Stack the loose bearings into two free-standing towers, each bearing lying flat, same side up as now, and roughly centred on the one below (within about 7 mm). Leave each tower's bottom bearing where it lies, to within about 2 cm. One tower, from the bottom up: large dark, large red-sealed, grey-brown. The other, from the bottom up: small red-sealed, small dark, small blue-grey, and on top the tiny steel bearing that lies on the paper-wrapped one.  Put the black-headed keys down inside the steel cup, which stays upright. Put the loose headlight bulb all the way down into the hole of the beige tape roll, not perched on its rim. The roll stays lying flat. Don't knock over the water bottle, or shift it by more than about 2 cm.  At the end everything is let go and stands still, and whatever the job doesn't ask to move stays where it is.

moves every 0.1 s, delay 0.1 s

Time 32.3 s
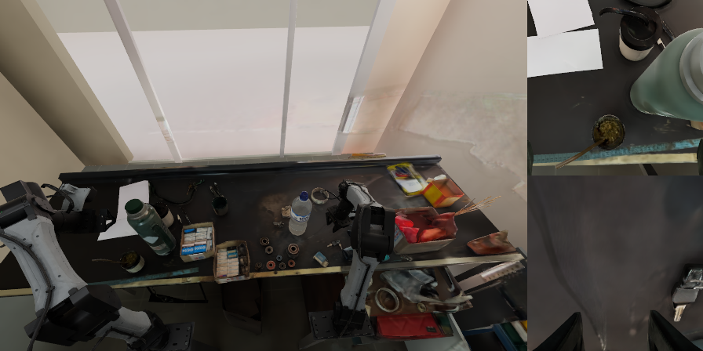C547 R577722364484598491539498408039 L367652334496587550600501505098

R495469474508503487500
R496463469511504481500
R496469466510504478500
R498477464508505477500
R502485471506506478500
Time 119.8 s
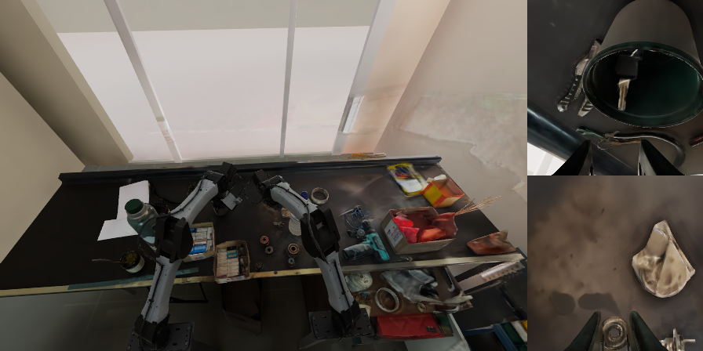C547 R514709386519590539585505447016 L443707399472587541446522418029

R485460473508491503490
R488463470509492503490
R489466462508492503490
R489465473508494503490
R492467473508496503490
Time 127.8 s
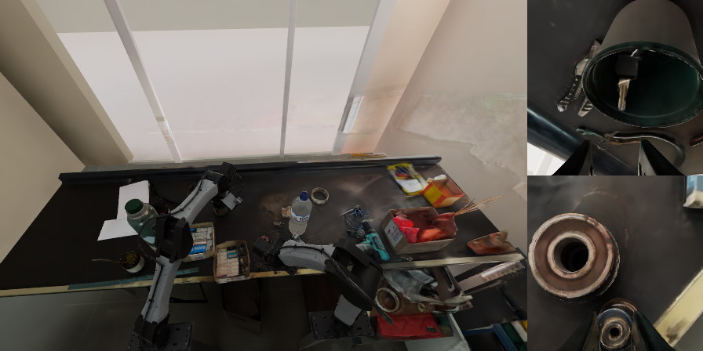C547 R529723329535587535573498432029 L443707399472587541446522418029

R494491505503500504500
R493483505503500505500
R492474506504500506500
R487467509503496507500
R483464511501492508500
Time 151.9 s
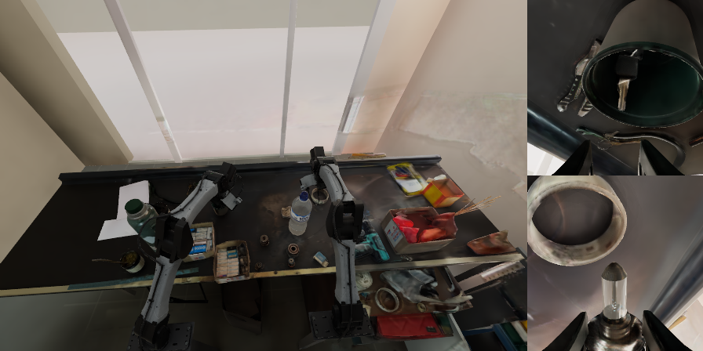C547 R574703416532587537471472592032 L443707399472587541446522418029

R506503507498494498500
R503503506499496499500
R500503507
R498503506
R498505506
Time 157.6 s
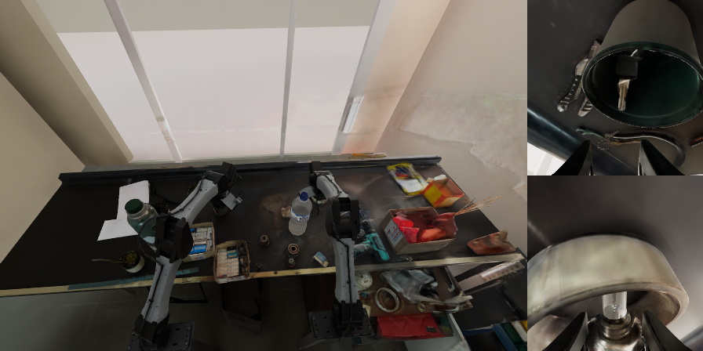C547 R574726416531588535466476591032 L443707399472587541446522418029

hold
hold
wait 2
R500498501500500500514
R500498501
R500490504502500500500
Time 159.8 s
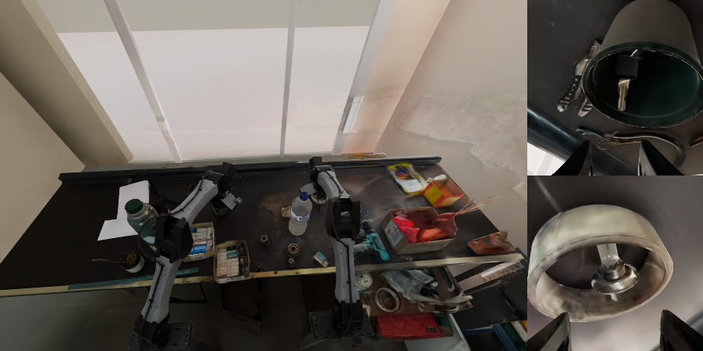C547 R574718416531589533466477591053 L443707399472587541446522418029

R500488503
R500491501
R500491501
R500491501
R500493501
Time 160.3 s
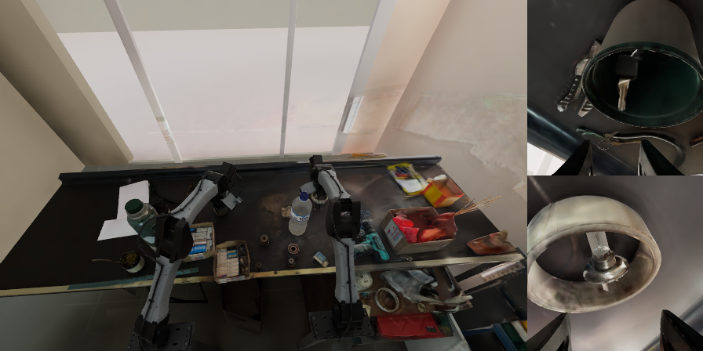C547 R574716416531589535466476591053 L443707399472587541446522418029

R500496500
hold
hold
hold
hold
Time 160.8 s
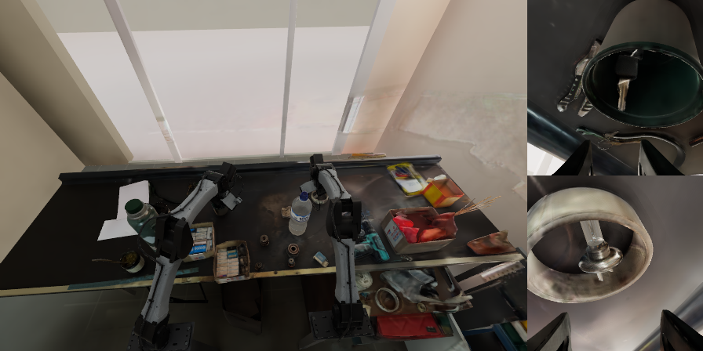C547 R574715417531588536466475591053 L443707399472587541446522418029

hold
hold
hold
hold
hold
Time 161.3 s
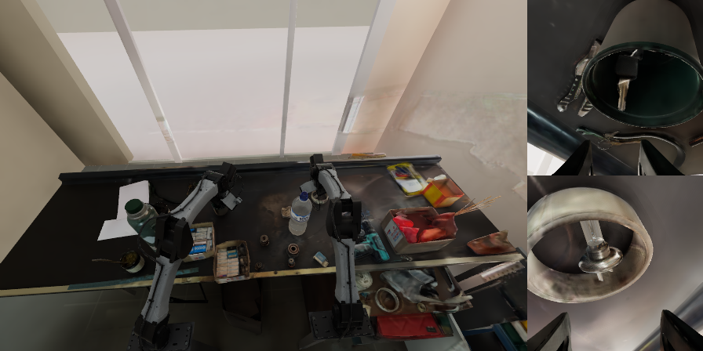C547 R574715417531588536466475591053 L443707399472587541446522418029

hold
hold
hold
hold
hold
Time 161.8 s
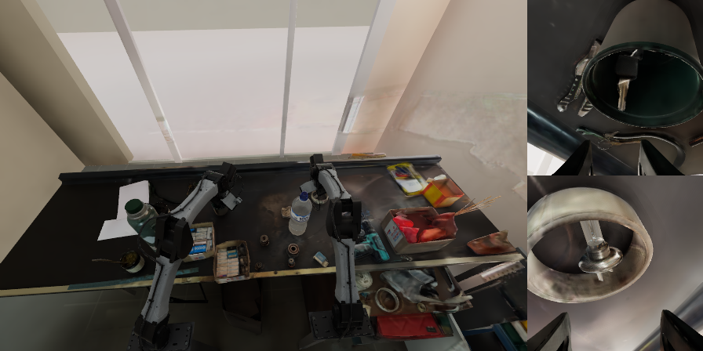C547 R574715417531588536466475591053 L443707399472587541446522418029

done
